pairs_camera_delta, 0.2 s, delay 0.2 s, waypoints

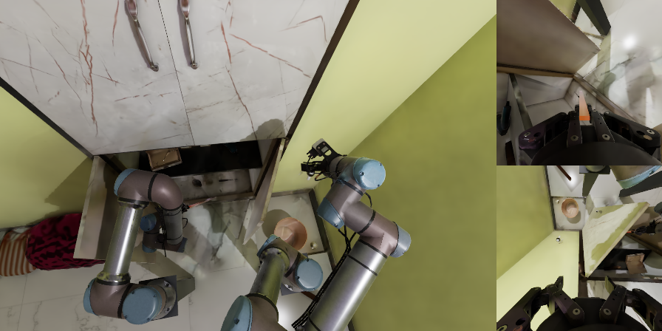R 250 -10 886, -16 -11 98, -98 13 -14, 87. L -376 261 1437, 38 -7 92, -61 73 30, 20. Camera 1399, 9 -39 -92

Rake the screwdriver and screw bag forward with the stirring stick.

R: grip=+1 | L: position x=-11 y=+25 z=+48 rotation rx=-1.1 ry=-1.7 rz=+6.9 grip=-20
